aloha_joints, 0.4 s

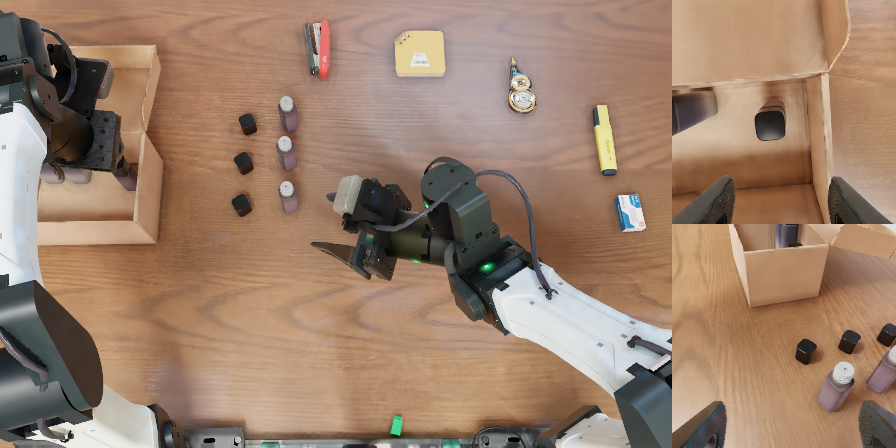R joints 33 87 37 22 -36 -21, 279 41 149, 29 88 -38, 95 -29 5, 61. L joints 13 102 87 -61 6 19, 377 334 161, 29 -3 -96, -9 -100 0, 45. Camera 22 30 886, 33 0 -95, 0 -100 0
[0.222, 1.773, 1.523, -1.059, 0.108, 0.335, 0.50, 0.575, 1.522, 0.640, 0.379, -0.636, -0.363, 0.68]

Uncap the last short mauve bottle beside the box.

[0.233, 1.791, 1.458, -0.969, 0.095, 0.276, 0.48, 0.616, 1.613, 0.685, 0.431, -0.653, -0.371, 0.69]
